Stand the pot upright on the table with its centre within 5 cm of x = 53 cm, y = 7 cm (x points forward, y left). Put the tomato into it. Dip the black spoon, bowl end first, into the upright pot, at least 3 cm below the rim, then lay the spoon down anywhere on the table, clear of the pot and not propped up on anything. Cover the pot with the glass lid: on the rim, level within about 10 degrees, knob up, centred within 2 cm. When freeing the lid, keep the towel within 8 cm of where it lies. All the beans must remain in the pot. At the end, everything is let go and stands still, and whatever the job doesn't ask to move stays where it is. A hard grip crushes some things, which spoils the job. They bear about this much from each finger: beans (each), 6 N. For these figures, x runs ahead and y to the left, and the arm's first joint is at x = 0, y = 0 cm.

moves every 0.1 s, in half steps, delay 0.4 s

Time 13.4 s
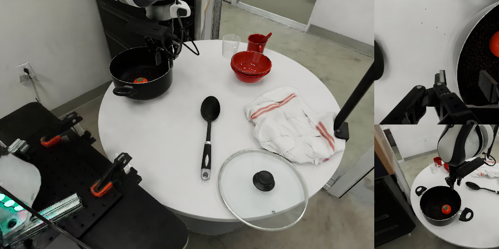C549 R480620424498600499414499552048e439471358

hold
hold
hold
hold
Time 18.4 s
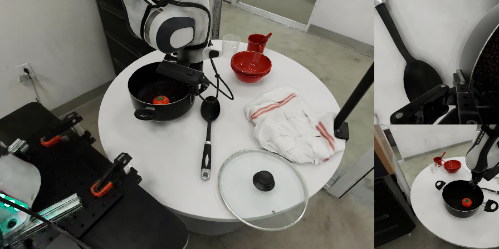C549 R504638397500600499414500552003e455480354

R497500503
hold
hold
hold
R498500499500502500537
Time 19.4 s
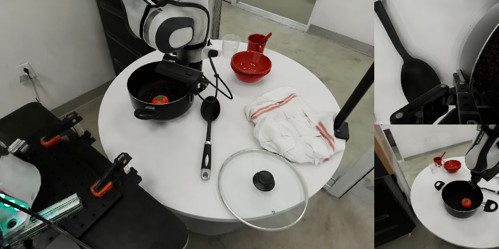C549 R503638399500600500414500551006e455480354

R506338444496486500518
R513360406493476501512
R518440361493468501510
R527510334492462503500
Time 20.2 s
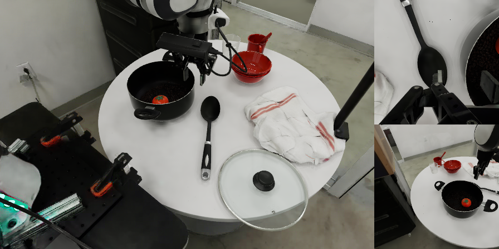C549 R507615392501600502409500542052e451463342

R529584397498466499500
R521578433500474500500
R513550469500482500500
R510528491500488500500
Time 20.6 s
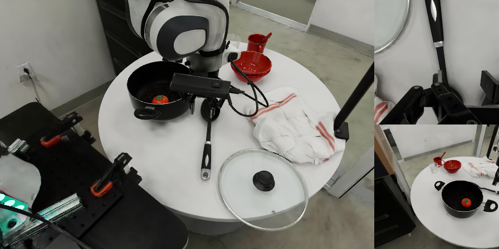C549 R512626367500600500403500525052e461466336

R513510501498490499500
R514502502498492499500
R516500498498494499500
R513500495498494499500
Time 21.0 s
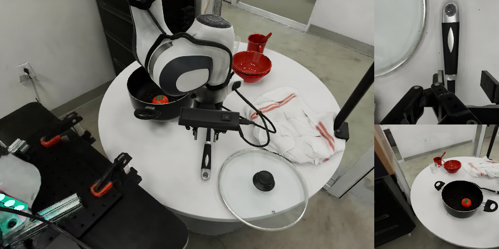C549 R514637355499600500401499516052e469472333

R512502492
R508502490
R506502492
R502502494
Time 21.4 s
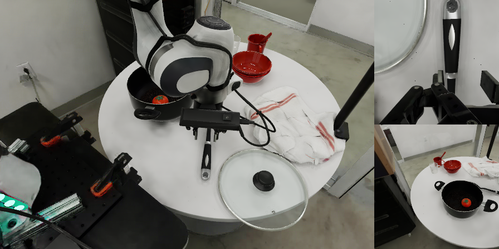C549 R514638356500600501401500514052e470474334

hold
hold
hold
hold
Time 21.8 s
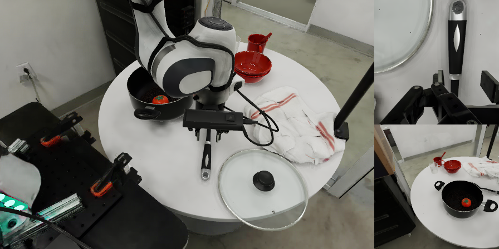C549 R516638356500600500401500512052e470474334

hold
hold
R500522500
R503544497
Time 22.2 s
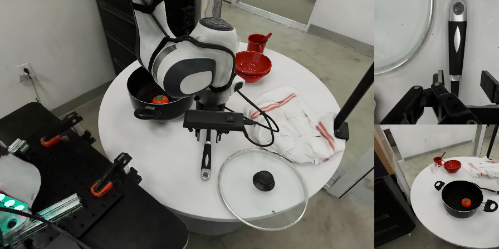C549 R516638355500600500401500512052e471474334

R505568498
R507582499
R510578502
R511570505
R510546506
R512526507
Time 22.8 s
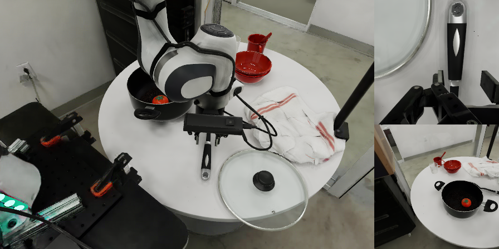C549 R515641355499600499401499512052e472477334

R510512508504500495500
R510504508504500495500
R508502507
R507502505
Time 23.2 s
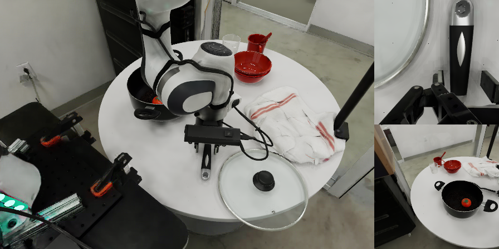C549 R515652354498600498401498511052e476486337

R503502503503500497460
R501502503503500499460
R497502501502500501460
R497500501502500501460
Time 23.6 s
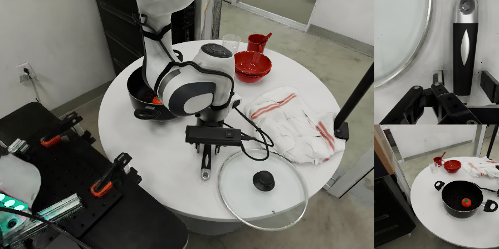C549 R516653355499600498401499511052e476487337

R499500502500500500469
R499498502500500500476
R499498502500500500476
R499498502500500500476
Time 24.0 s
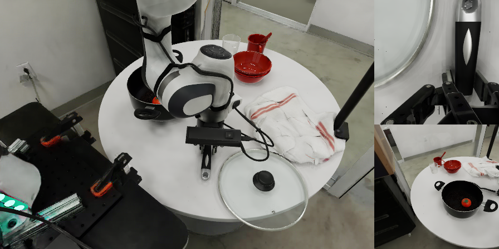C549 R517653355500600499401500511028e476487337

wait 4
R498468499
R499438497497502501490
R496390498493502501490
R489348495490504504490
R476318495485506505490
R463302496482508506490
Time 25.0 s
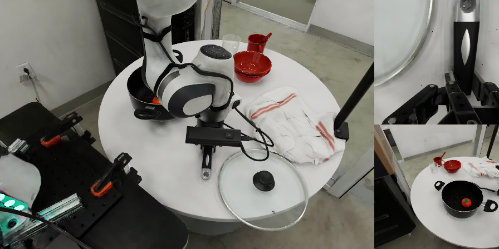C549 R517652355500600500401500511024e476486337

R444300499478510506490
R431306500475512507490
R413318506473516508490
R401328509471518508490
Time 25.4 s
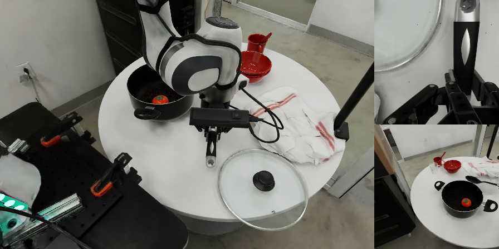C549 R519639357500600498401500511024e470476336

R382350519465522507490
R368368526460524507490
R357402539453526509490
R357430549446526510490
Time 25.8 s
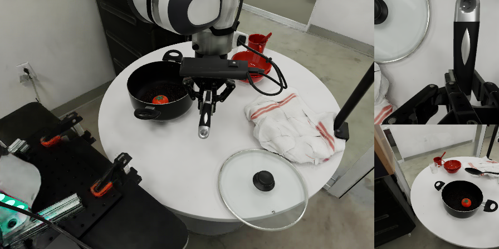C549 R512609360496599486401498514024e451456332

R382480562439522512490
R407522570432520513490
R446574573433518516490
R475612572435516517490
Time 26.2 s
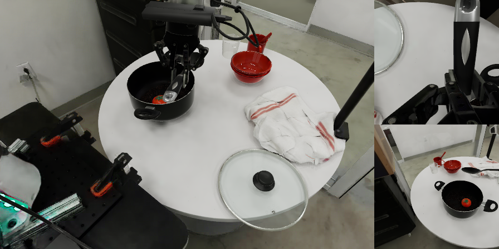C549 R493591366489594468403497524024e439448330

R497616555451512514490
R506604539466510510490
R505562526478510506490
R499518519486510503490
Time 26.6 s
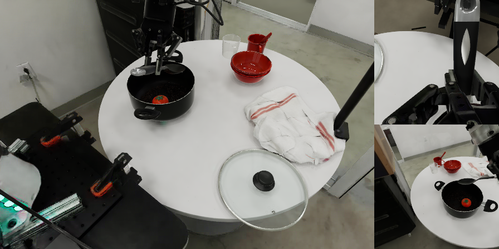C549 R478591375481580443405499530024e438457343

R495490517491510501490
R494478515496510500490
R492480510496508500490
R490482504496508500490
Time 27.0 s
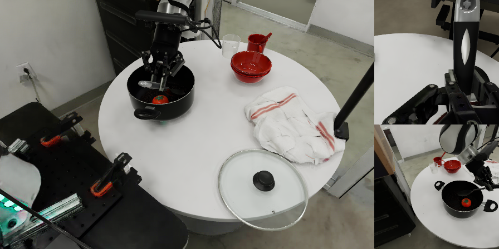C549 R479608379477569431405499531024e445476359

R490488503496508500490
R494494500
R496498498
hold
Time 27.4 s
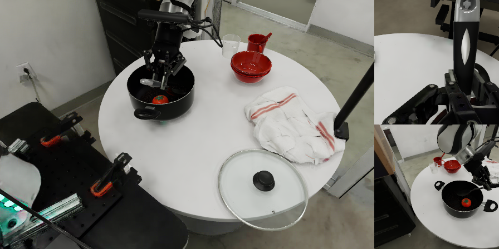C549 R479608381476568431405500533024e445479360

hold
hold
hold
hold
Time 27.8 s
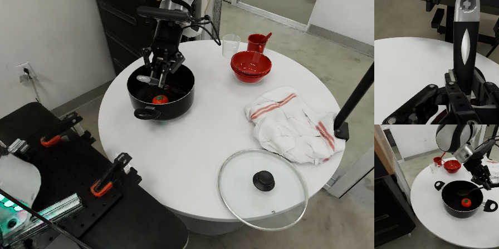C549 R478606381473567430407500536024e445478360

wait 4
R495494485512498496490
R488488467523498492490
R476476438541498484490
R462458413553498481490
R465452395564502476490
R469454386567504473490
R505486394565512473490
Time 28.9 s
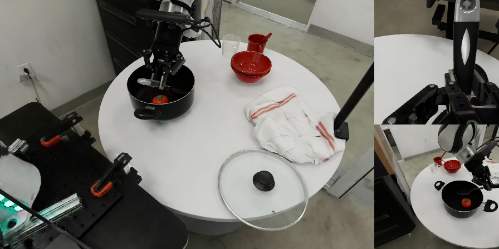C549 R479608380475570434407501536024e444475357

R539516406561516473490
R571554427554520474490
R590582450546524478490
R584612470536522480490
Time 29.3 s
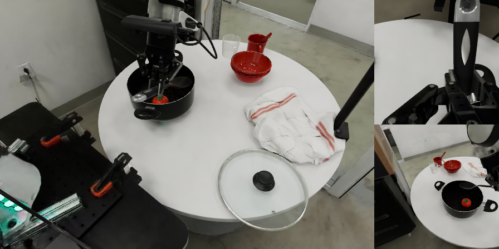C549 R479606372482586453408502539024e440458345

R574636483531518482490
R550658494525510486490
R533672505520506489490
R520660510516502493490
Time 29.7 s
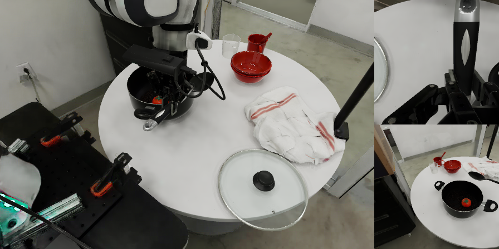C549 R491613359492598484416502554024e444453334

R511644515511498494490
R508608518510496496490
R507578520509494495490
R507542520508494497490
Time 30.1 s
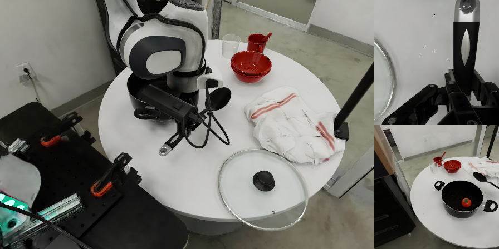C549 R499634356497600495422501562024e460467338

R506518518506492496490
R506502518506492496490
R503496514506492496490
R499494513505494498490
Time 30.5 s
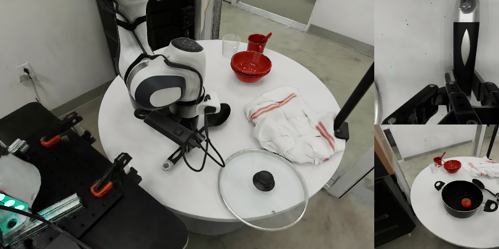C549 R499651355498600497423500564024e470482342

R497496512505494498490
R496496509505494498490
R497496503
R496496498
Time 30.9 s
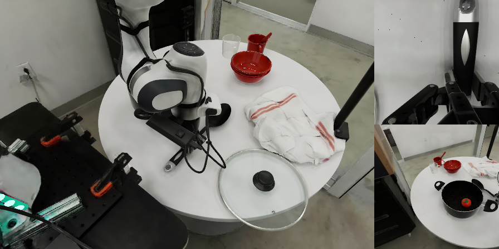C549 R500653356499600498423501563024e471484343

R496498494
R495498496
R496496498
R497496501
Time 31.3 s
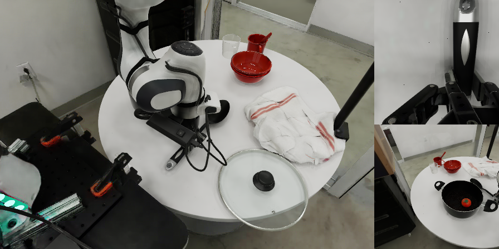C549 R500652358500600500421500561024e471484342

hold
hold
hold
hold
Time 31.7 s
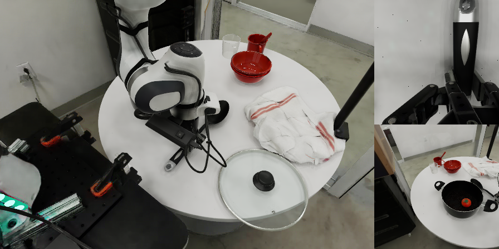C549 R500653358500600500421500561024e471484342

hold
R500496500500500500524
R500496500500500500524
R501464498500500500524
R501434498500502500517
R525400480497500501534
R550376462497500503526
R587388434497500503525
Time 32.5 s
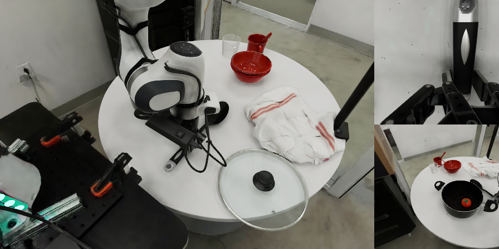C549 R500652358500600500421500561035e471483341

R612410416498500504516
R627442401498498506507
R638470395498498506500
R647486400496496505500
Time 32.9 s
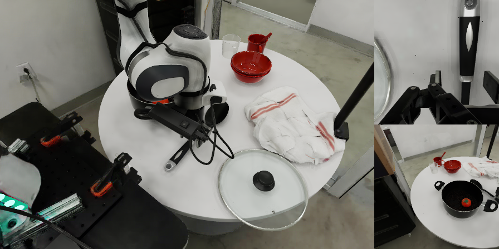C549 R505640357502600501421501562063e468474337

R653494407496496505500
R650500414496496505500
R647508420496494505500
R614530439496494505500
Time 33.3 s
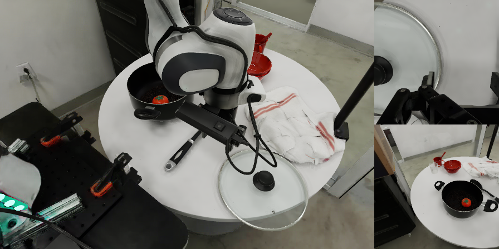C549 R524628343502600501422500563074e469467325

R583552456496494505500
R548554478496496505500
R526548494496496505500
R515534500496496505500
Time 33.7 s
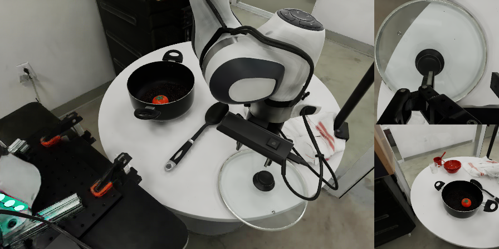C549 R542624331502600502422500563074e474468317

R513524499497496503500
R512518496497496503500
R510516496
R506512496
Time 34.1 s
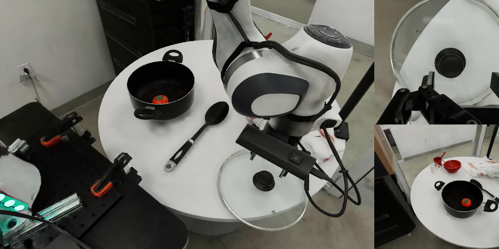C549 R551628326501600502422500563074e479474315

R504508495
R502502496
hold
hold
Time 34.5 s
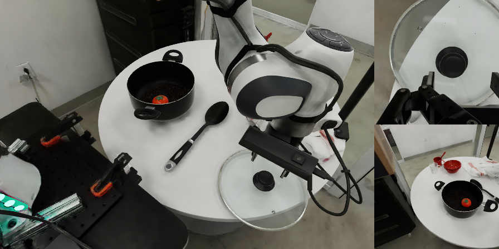C549 R552630326500600501421500561074e480476316

R498496499
R497496501
R497496501
R497496501
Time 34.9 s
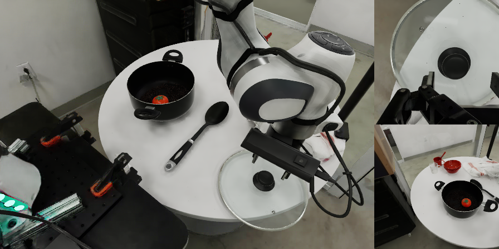C549 R553631325500600500420500561074e481477316

R497496501
R497496501
R497496501
R501530498
R504564495
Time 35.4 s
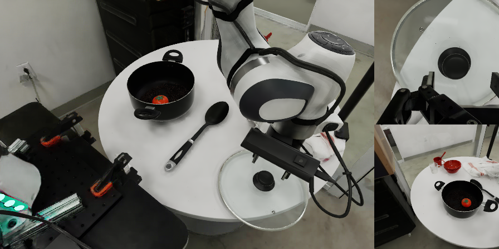C549 R553631325500600500421500561074e481478316

R504586495
R510598497
R515578500
R518552503
R519530506
R519516506
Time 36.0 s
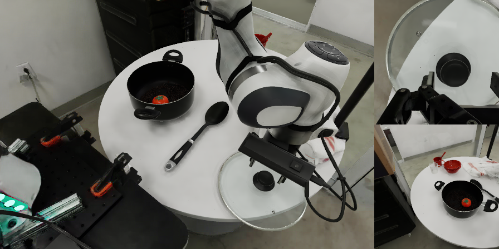C549 R552636324498600499421499561074e482481316

R513510505
R507508503
R502506501500500500460
R498502499500500500460
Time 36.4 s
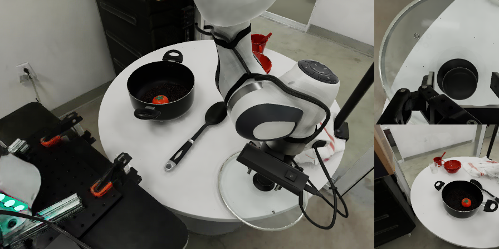C549 R552643324498600499421499561074e485487317

R498500499500500500460
R497498501500500500460
R497498501500500500460
R498498499500500500460
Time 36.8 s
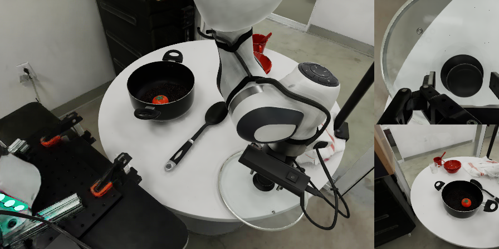C549 R554645325500600500421500561068e486488316

R498498499500500500460
R498498499500500500460
hold
hold
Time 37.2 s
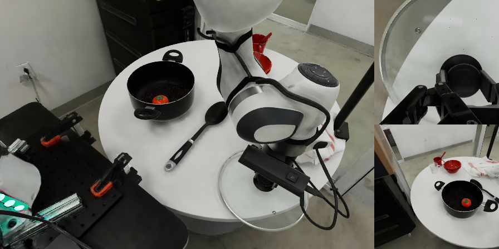C549 R554645325500600500421500561045e486488316

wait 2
R479484487
R460468475
R454426475
R455384477
R448348516
R436326551
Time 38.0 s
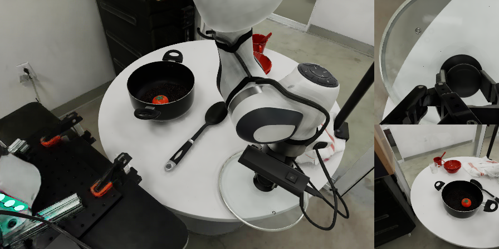C549 R554645324500600500421500562045e486487316

R406340591
R383362616
R370392628
R366414627
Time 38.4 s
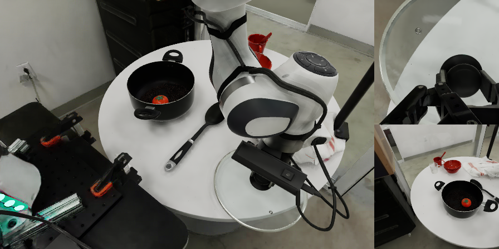C549 R549635323501600500421501562045e481479316

R370428622
R377436620
R382440618
R386444620
